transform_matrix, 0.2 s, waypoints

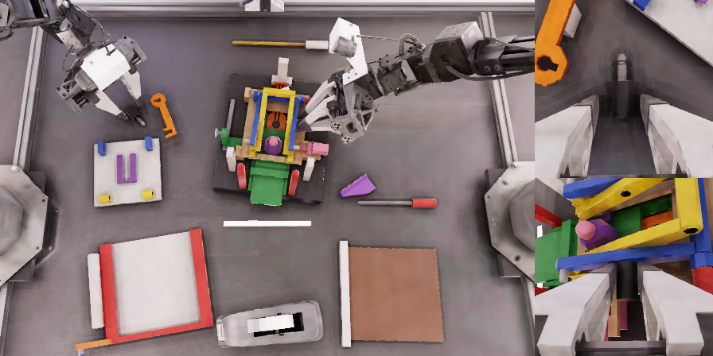R 160 -68 68, -21 81 -55, 86 -12 -50, 13. L 213 244 16, -35 -35 -87, -69 73 -1, 28. Camera -161 14 798, 30 -2 -96, -1 -100 1
right matrix: 0.468 0.859 -0.209 0.160 0.579 -0.119 0.807 -0.068 0.668 -0.498 -0.553 0.068; gripper: 0.013
left matrix: -0.636 -0.685 -0.354 0.213 -0.592 0.728 -0.346 0.244 0.495 -0.010 -0.869 0.016; gripper: 0.028

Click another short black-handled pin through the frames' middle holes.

right matrix: 0.468 0.859 -0.210 0.160 0.580 -0.119 0.806 -0.068 0.667 -0.498 -0.554 0.068; gripper: 0.000
left matrix: -0.618 -0.702 -0.354 0.212 -0.610 0.712 -0.349 0.246 0.497 0.000 -0.868 0.014; gripper: 0.029
